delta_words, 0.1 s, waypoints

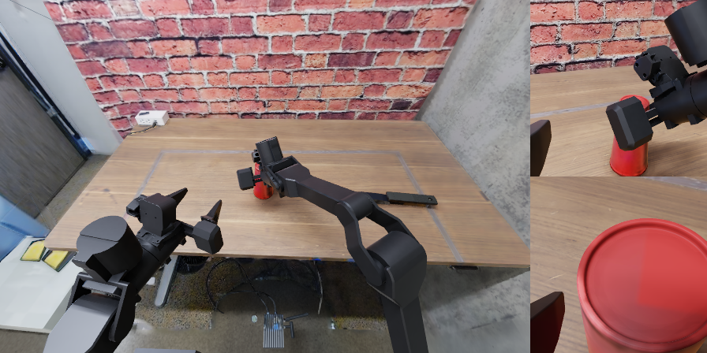R -13 525 516, -24 62 75, 95 1 30, 73. L -142 371 286, 41 11 91, 91 -4 -40, 86. Camera 637, -1 73 69, 100 1 0

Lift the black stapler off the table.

R right 3 up 9 near 9 tipaway 0 open 1 L right 0 tipaway 0 open 1
